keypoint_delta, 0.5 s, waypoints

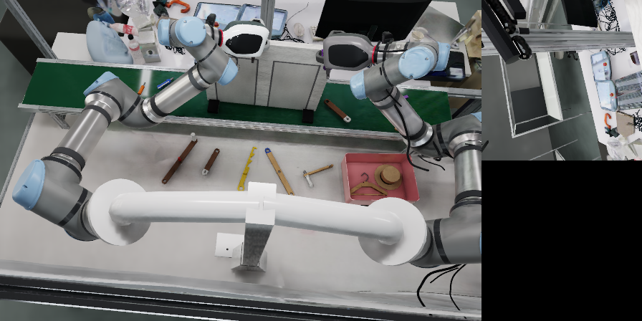R 331 972 841, 5 87 49, -99 0 11, 69, tips -32 89 207, -30 171 207, -24 122 123, -46 121 109, -64 115 91. L 55 975 913, 10 81 58, 99 -1 -15, 69, tips 38 88 203, 33 171 203, 26 121 119, 47 120 105, 66 113 87. Camera 1623, 0 92 40, 100 0 0

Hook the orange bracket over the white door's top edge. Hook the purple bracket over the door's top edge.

R500500500453499505547500495t500500500i500500500 L501504501454502506545501491i500500500
